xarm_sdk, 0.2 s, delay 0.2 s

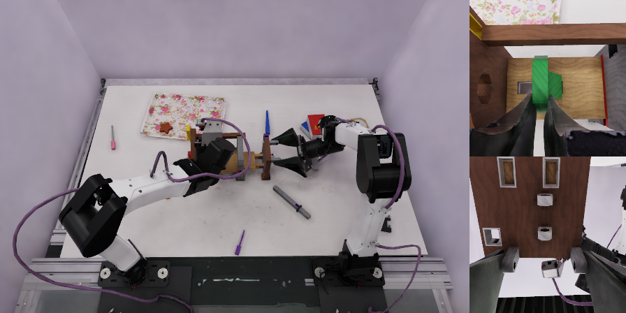R 348 -116 113, -2 89 -45, -100 -2 2, 76. L 335 90 121, 86 2 -50, 3 -100 0, 14. Camera -189 24 952, 53 -1 -85, 0 -100 0
right.set_servo_cartesian([347.7, -116.4, 113.4, 177.9, 63.3, -91.0])
right.set_gripper_position(751)
left.set_servo_cartesian([335.4, 89.9, 120.6, -179.9, -59.9, 1.3])
left.set_gripper_position(137)

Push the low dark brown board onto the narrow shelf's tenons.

right.set_servo_cartesian([349.5, -97.6, 113.8, 178.8, 62.3, -90.2])
right.set_gripper_position(349)
left.set_servo_cartesian([336.3, 90.1, 121.3, -180.6, -59.9, 1.8])
left.set_gripper_position(0)
